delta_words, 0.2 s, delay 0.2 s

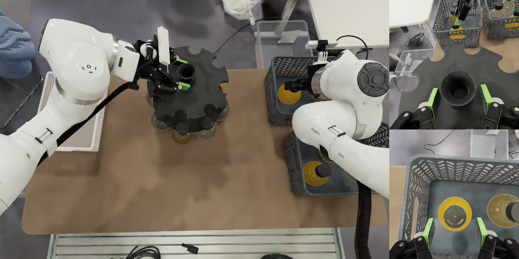R 351 738 408, -3 89 46, 100 -1 8, 67. L -27 613 371, 81 58 9, 10 2 -100, 64. Camera 862, 0 95 32, 100 0 0

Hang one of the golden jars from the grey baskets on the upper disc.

R left 1 down 18 away 11 tipaway 0 close 3 L right 0 tipaway 0 close 3
